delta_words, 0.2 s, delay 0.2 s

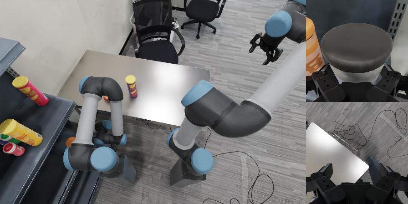R 524 609 600, 0 100 0, 45 0 -89, 85. L -583 1291 454, -88 48 -1, -1 0 100, 84. Camera 1124, 0 87 49, 100 0 0

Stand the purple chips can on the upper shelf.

L right 47 up 27 near 1 tipaway 0 open 1
